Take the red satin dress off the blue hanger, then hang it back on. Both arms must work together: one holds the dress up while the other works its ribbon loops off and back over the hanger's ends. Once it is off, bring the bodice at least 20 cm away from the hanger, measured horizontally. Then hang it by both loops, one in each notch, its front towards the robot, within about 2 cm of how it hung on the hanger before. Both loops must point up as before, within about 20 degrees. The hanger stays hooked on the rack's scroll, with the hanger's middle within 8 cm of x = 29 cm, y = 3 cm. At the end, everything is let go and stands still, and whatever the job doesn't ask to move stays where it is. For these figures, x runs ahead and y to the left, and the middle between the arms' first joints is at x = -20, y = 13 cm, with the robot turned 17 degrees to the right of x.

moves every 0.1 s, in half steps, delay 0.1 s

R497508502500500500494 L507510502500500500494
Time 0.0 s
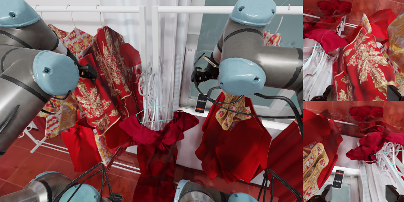C541 R554588374503590544400499509087 L430582381502587548400498506088

R492516506500500500494 L512520503500500500494
R490524510503498500494 L519530506500500500494
R487530512 L523536508
R487530512 L523538508
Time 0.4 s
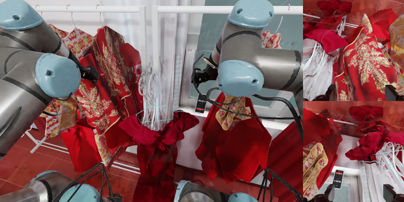C541 R553588375503589545400499509081 L431584381502587548400498506083

R487532512503498500492 L523538508500498500492
R487532512503498500492 L524540509500498500492
R485534514502498499492 L526540508500498500492
R485534514 L526542508
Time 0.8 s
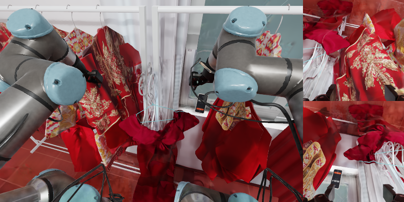C541 R552592376503589546400499508077 L434589383501588548400498506078

R485534514 L526542508
R485534514 L526542508
R487530512501500502500 L523536508
R487530512501498502491 L523536508498498501491
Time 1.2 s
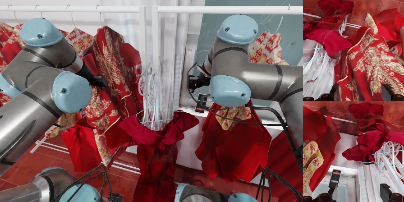C541 R550596378503589546400499507073 L437594384501588548400498505073

R487532512503498500491 L523538508498498501491
R487532512503498500491 L526540508498498501491
R484534512 L526542508
R484534512 L526542508
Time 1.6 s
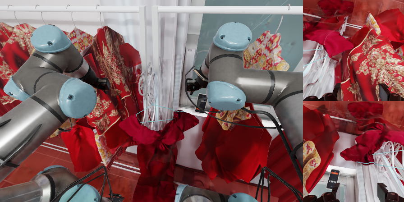C541 R548600379502588547400499507064 L440598384501588548400498505065

R485534514 L526542508
R485534514503498500500 L527544510
R487532512 L524540509
R487532512503498500490 L524540509500498500490
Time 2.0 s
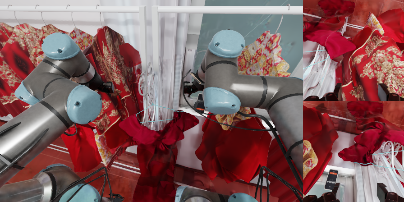C541 R546604381502588548400499506064 L443603385500588548400498505064

R487532512503498500490 L523540508498498501490
R487532512501498502490 L524540509497498500490
R487532512 L526542508
R484534512 L526542508
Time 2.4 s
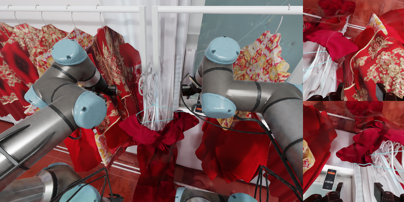C541 R545608382501587549400498505054 L446608386500588547400498504056

R484534512503498500500 L526544508
R484534512 L526544508
R485534514 L526544508
R490526510 L520534507
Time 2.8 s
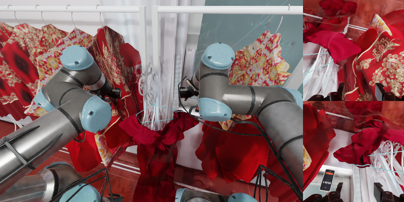C541 R543611383501587549400498505054 L449612387500588547400498504055

R488526511500500500490 L520534507500498500491
R488528511500500500490 L520534507500498500491
R487530512502498499490 L523536508500498500491
R486532511 L526540508
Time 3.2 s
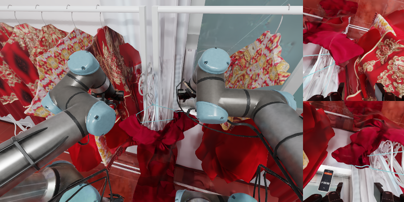C541 R542615385501587550400498504049 L452617388500588547400498503051

R486534511 L526542508
R486534511 L526542508
R485534514503498500500 L526542508498498501500
R487532512 L526540508
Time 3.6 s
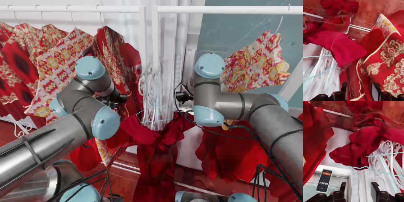C541 R540618386501586551400499504044 L455621389500588547400498503045

R487532512503498500492 L526542508498498501491
R487532512503498500492 L526542508498498501491
R485534514501498502492 L526542508500498500491
R484534512 L526542508
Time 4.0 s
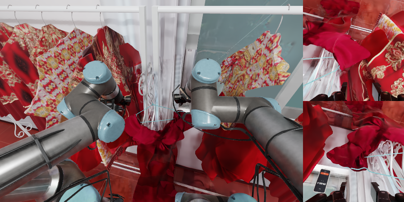C541 R538622388500586552400498503040 L458626390499589546400498502042

R484534512 L526542508
R484534512503500500500 L526544508
R485534514 L524542509
R487532512503498500493 L523542508498498501493
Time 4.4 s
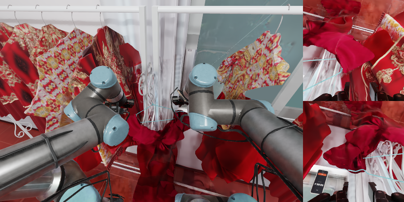C541 R537626389499585552400498502036 L461631391499589547400498502037

R487530512503498500493 L523538508498498501493
R487528510503498500493 L522536506498498501493
R489526508 L519532506
R489524508 L518530507
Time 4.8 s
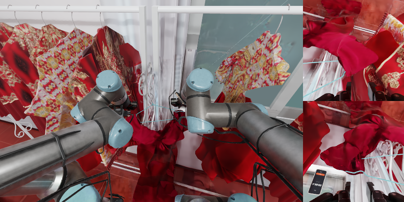C541 R535630391499585553400498502029 L464635392499589546400498501031

R490522507 L516528505
R490520507 L514526505
R492518506 L514522505
R494516505 L512520503
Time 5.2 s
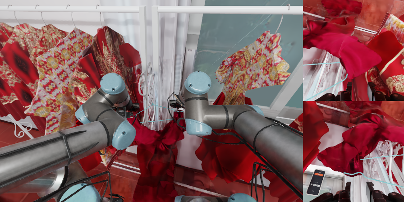C541 R534632392499584554400498501029 L466639392499589546400498501030

R495514504 L510516503
R495512504 L510514503
R495512504 L507514502
R495510504 L507514502
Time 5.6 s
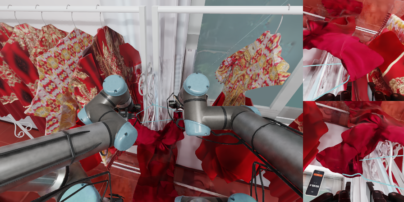C541 R533634392499584554400498501029 L467641393499589546400498501030

R496510505 L507514502
R496510505 L507512502
R497510502500498500500 L507512502
R497508502 L506510501
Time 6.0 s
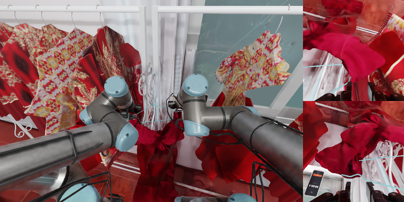C541 R533635393499584554400498501029 L468642393499589546400498501030

R497508502 L506510501
R497508502 L504508502
R497508502 L504508502
R497506502 L504508502
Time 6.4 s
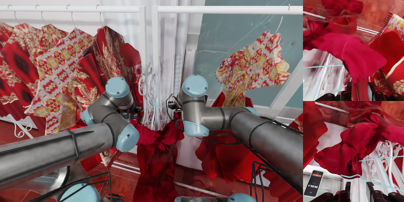C541 R532636393498584554400498501029 L468643393499589546400498501030

R497506502 L504508502
R497506502 L506508501
R497506502 L506508501
R497508502 L506508501
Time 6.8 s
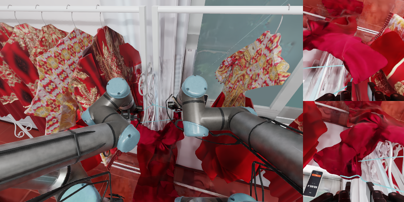C541 R532636393498584554400498500029 L469644394499589546400498501030

R497508502 L504508502
R498506501 L503508500
R498504501 L501506502
L500504500
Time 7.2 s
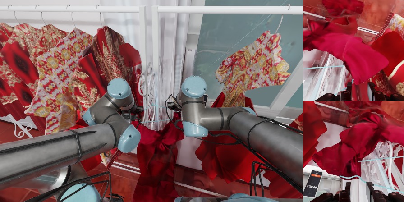C541 R532637394498584554400498500029 L469645394499589546400498501030

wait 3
R500512503 L500512503
R501524504 L502522506
R500536507501500502500 L502532509498498501500
R502542509 L501540512
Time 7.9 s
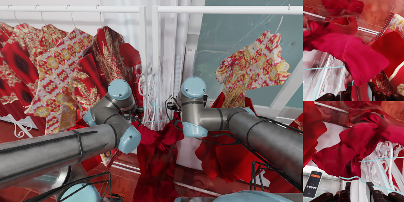C541 R532638394498584554400498500029 L470646394498589546400498501030

R501546512 L501542512
R502538509 L500536510
R501538512 L500536510
R501540512 L500538510
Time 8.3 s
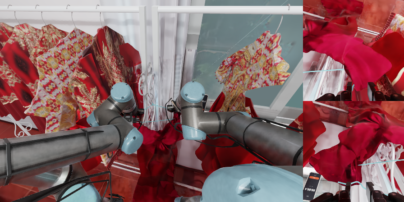C541 R532643395498584554400497500029 L470651395498589545400497500030

R501542512 L500540510
R501544512 L501542512
R501542512 L500540513
R501540512500498500500 L501538512
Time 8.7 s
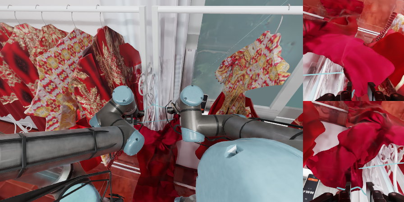C541 R532648397498584554400497500029 L470656397497589545400497500030

R502532509 L499530508
R502528509 L499528508
R502526509 L499526508
R500526510 L499524508
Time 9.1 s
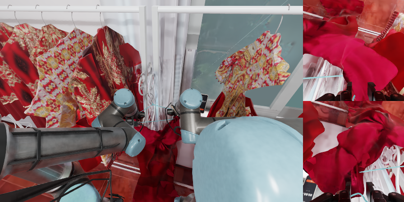C541 R532653398497584554400497500029 L470660398497589545400497500030

R500524510 L499524508
R500524510 L499522508
R500522510 L500522507500500503500
R500518507 L500518507
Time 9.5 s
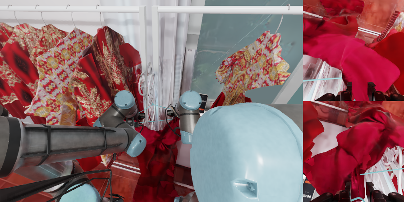C541 R532656399497584554400497500029 L470662399497589545400497500030

R500516507 L500516507
R500514507 L500514507
R500512507 L500512507
R500512507 L500512507
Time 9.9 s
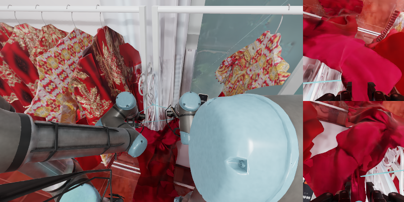C541 R532658400497584554400497500029 L470665400496589545400496500030

R500510507 L499510506
R500510507 L499510506
R499508506 L499508506
R499508506 L498508504
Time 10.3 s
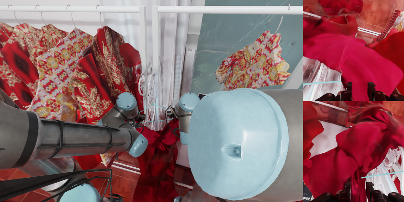C541 R532659401497584554400497500029 L470666400496589545400496500030

R499506506 L498508504
R499506506 L498508504
R499504506 L500506503
R499504506 L500506503
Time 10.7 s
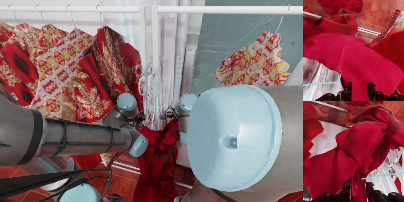C541 R532660401497584554400497500029 L470667401496589545400496500030

R500502507 L500506503
R500504507 L500506503
R500504507 L498506504
R500504507 L499506506
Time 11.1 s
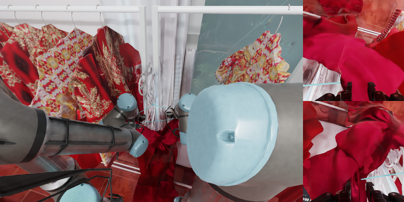C541 R532661401497584554400497500029 L470668401496589545400496500030

R500504507 L499506506
R499502506 L501506504
R499502506501500502470 L500504503499500498470
R500500503501500502470 L501502502500500497470
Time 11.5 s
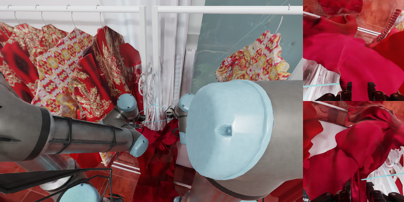C541 R532662402497584554400497500029 L470669402496589545400496500030

R500500503501500502470 L501500502500500497470
hold
R501500502500500500486 L500500500500500500483
R501500502500500500494 L498500501500500500494
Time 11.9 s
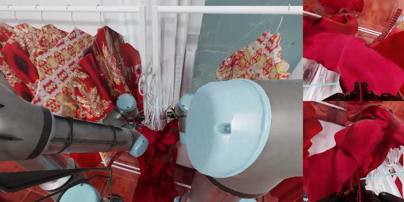C541 R532661402497584555400497499005 L470669402497589545400497500006

R500500500500500500494 L500500500500500500494
R500500500500500500494 L500500500500500500494
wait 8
R500494500500500503494 L496496501
R502490499499502506494 L493490500500498497494
R506486501498502511494 L490488500501498494494
R510482500499504516494 L490484500500498493494
R521486502499506526494 L493486500500498490494
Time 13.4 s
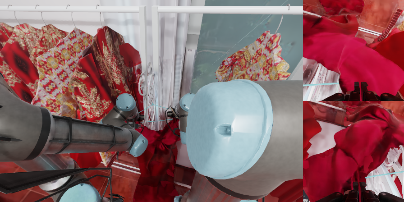C541 R532661402496584554400495500005 L469668402497589545400497499006

R528492501500508533494 L496490501500498490494
R527496500500508530494 L498494501500498490494
R532500499501508534494 L498496501501498492494
R534502499500508537494 L500496500501498492494
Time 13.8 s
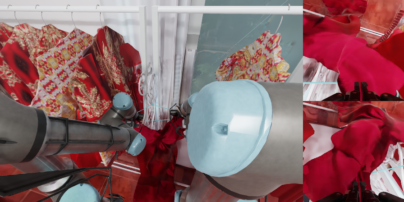C541 R535660402487583554401483503005 L469667402500589545400501498006

R534504499502508539494 L501496502501498492494
R539506498500508543494 L501498502501498492494
R539508498501510544494 L501498502501498492494
R537508500500510543494 L501498502500498493494
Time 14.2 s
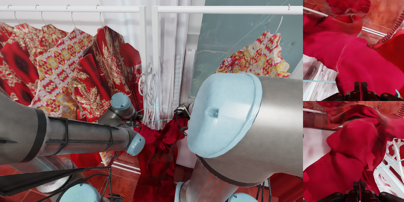C541 R539661402476580555406468506005 L469667402503589545400505497006

R536512498501510544494 L501500502500498493494
R538514497499510546494 L503500500500498493494
R535514496500510543494 L502500499500498493494
R535516496501510544494 L502500499500498493494
